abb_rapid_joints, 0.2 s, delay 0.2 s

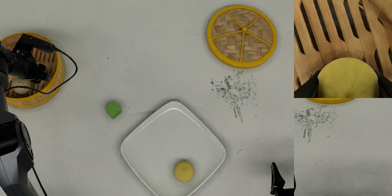R joints 2 1 1 1 27 -1, 165 -288 103, 90 6 -44, 7 -100 0, 100. L joints 17 122 -91 -19 52 53, 460 400 40, 28 -16 -95, -42 -91 2, 45. Camera 8 82 1013, 35 0 -94, -1 -100 0
T_ROB_R: MoveAbsJ [1.7,1.4,1.3,0.7,27.2,-1.1], vmax, fine, tool0;
T_ROB_R: g_MoveTo 99.8;
T_ROB_L: MoveAbsJ [17.4,121.5,-91.3,-18.7,52.3,53.4], vmax, fine, tool0;
T_ROB_L: g_MoveTo 44.8;

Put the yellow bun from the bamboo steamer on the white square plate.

T_ROB_L: MoveAbsJ [15.2,114.9,-95.1,-15.6,61.5,47.0], vmax, fine, tool0;
T_ROB_L: g_MoveTo 37.6;
